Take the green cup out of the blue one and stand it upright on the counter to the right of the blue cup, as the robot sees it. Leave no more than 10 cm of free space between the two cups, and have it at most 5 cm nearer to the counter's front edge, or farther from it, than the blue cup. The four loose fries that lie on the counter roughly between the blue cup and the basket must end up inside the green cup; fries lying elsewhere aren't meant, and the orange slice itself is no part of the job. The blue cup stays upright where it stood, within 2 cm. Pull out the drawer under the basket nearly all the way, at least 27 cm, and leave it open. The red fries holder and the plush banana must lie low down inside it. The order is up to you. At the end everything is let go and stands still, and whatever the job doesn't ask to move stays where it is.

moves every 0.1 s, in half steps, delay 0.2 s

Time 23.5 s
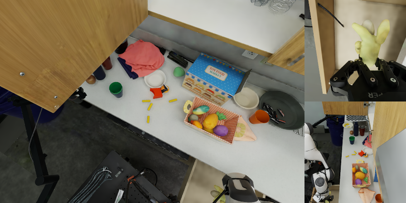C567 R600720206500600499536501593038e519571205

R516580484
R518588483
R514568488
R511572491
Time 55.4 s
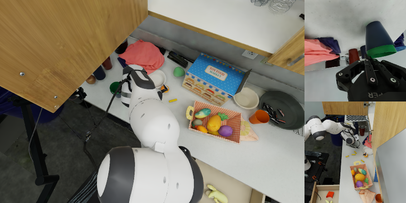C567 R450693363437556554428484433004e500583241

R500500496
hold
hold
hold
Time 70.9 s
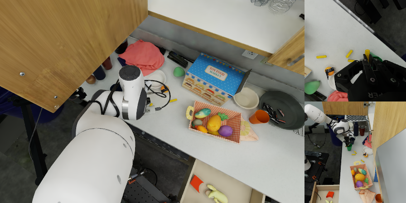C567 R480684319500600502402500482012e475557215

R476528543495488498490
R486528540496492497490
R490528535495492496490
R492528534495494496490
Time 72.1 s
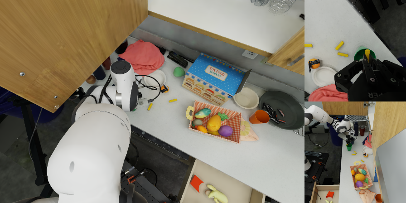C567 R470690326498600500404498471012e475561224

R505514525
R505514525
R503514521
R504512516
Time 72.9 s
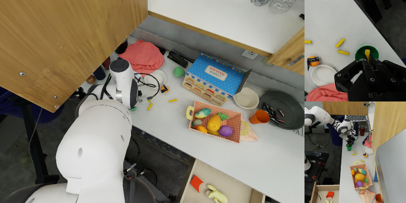C567 R470693330500600500405500469012e475563228

R501492493
R501494493
R501494493
R501494493
R501494493
R501494493
R501496493
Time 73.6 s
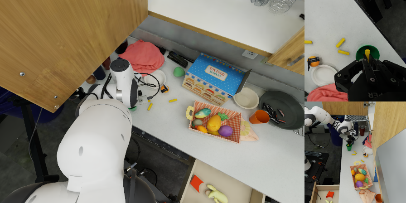C567 R470693330500600500405500470012e475564228

R499498494
R499502494
R499504494
R500502496
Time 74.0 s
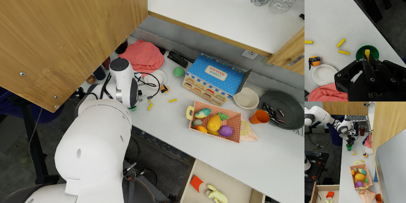C567 R471692330500600500405500470012e475563227

hold
hold
hold
hold
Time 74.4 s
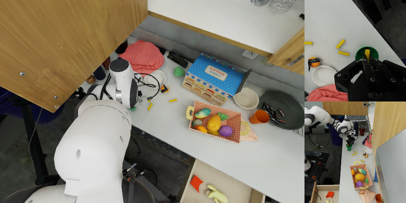C567 R471692329500600499405500470012e475563227

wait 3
R492516511
R485532518
R485550518
R486568519
R492578518
R497582515
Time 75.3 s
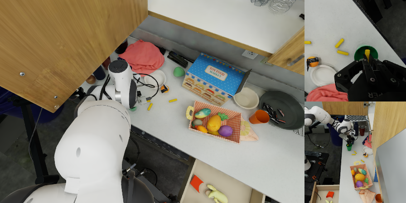C567 R469694329500600500405500470012e475564228

R500562516
R500542516
R500516516
R498500517
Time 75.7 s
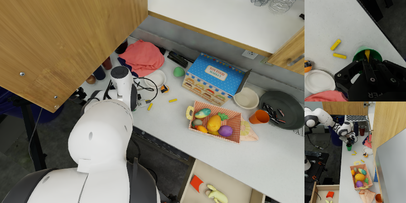C567 R468703329500600500405500470012e476567233

R498498517500500500514
R500500516500500500512
R501500513500500500512
R500502512498500501505
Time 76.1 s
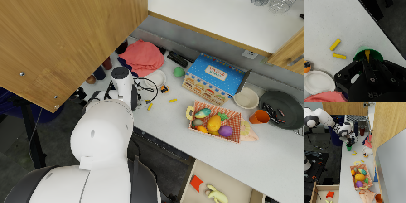C567 R468704330500600500405500470016e476568234

R500502512
R499502510
R499506507
R497508504
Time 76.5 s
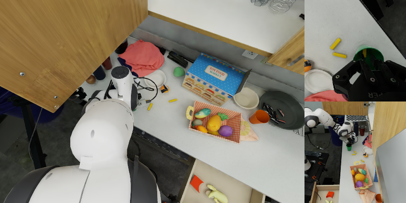C567 R469703331500600501405500470024e476568234

R497508504
R498508501
R498504501
R497466499
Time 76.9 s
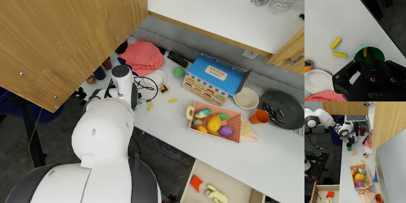C567 R469704331500600500405500470024e476568234

R497430499
R506400499502506499500
R513382495502512499500
R530408488503528501500
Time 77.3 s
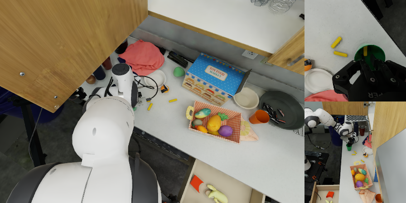C567 R469701333500600499405500470024e476568234

R546444484501542502500
R562480484502550503506
R569504484500554504506
R569510484502556503508
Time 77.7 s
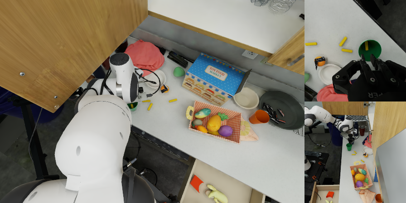C567 R473689334501600500402501483024e475564229

R567512488502558503500
R560514492502558503505
R557516496505556504500
R552520499505556504505
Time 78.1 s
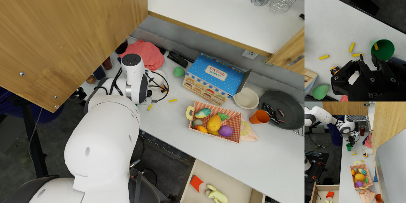C567 R484690332502600499401502510033e477564229

R547524502505558504500
R539548504505544504500
R533568507505528504500
R527580508504516503500
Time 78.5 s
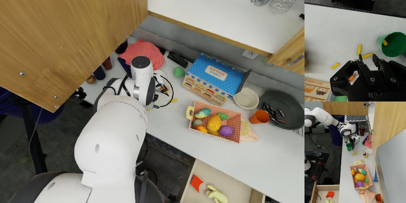C567 R492693331501600498407502537038e478566230

R517580506504510503500
R511570508504508503500
R505554509505506502500
R505540509505504502500
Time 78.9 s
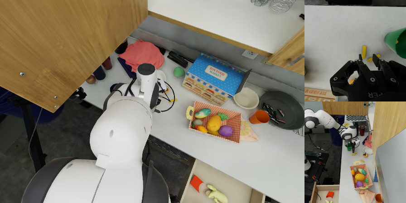C567 R496702331501600498410502544038e480569235

R504526507505504502500
R504518507505504502500
R503516505505504502500
R503516505
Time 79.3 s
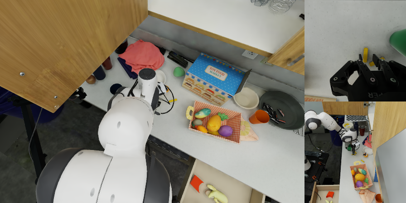C567 R496711331500600498410501545038e481573239

R503518505
R503518505
R503516505
R503510505
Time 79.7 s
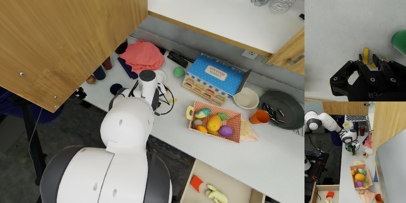C567 R496713331500600498411501545038e481574240

R503504505
R503500505
R503498505
hold
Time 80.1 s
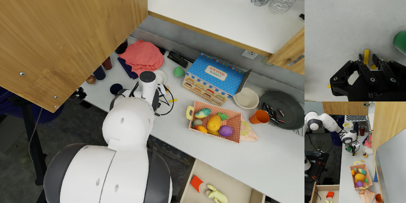C567 R496715332500600499411501545038e481575241

hold
hold
R498502497
R497502495
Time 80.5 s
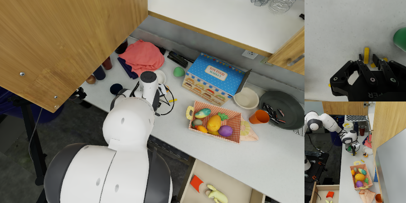C567 R497715333500600500411500546038e481575241

R499502494
R497500495
R498500497
hold
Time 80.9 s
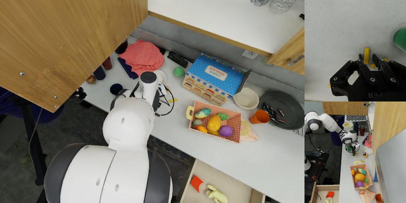C567 R497715332500600501411500546038e481575241

hold
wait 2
R502496499500498500473
R502496499500498500473
R500496500500498500474
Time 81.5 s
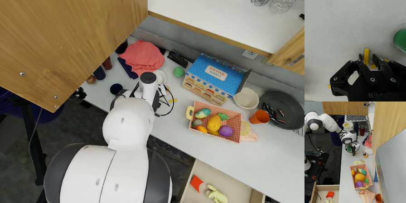C567 R496716332500600501411500546038e481575241

R500496500500498500490
hold
hold
hold
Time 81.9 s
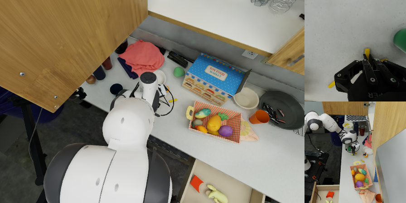C567 R496716332500600500411500546012e481575241

hold
hold
hold
hold
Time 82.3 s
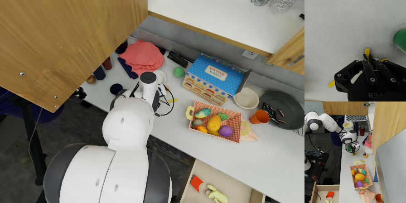C567 R496715332500600501411500546012e481575241

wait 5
R498466497498500501488
R498430497498500501488
R487406498500490500488
R478392498502480499490
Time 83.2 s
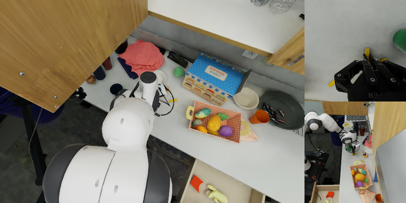C567 R496715332500600501411500546012e481575241

R468406495503466501490
R461426492504456503490
R456446490504450503490
R457456492504448503490
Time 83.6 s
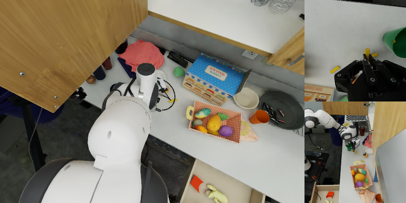C567 R494699333500600502406499535012e479568233

R458460491504446503490
R459458493504446503490
R462456494504446503490
R460456495504446503490
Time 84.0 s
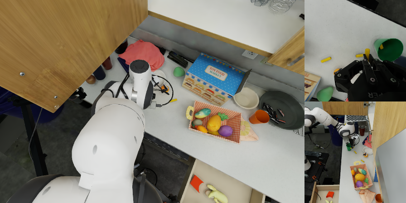C567 R487692332499600504400498508012e477564228

R459466496504446503490
R459474496504446503490
R457496496504452503490
R459510496504458503490
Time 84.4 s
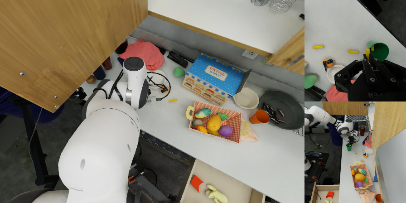C567 R480687332497600505402498479012e476562225

R462518498502466503490
R471518502504474503490
R480518509504480503490
R486518512505486502490
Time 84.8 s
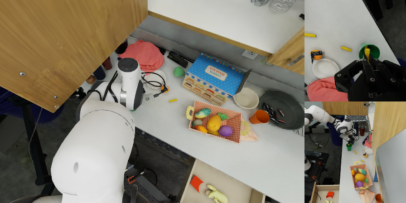C567 R473687330495600504409497458012e476561224

R487518514504488503490
R487520514504490503490
R486522517504490503490
R486524517504490503490
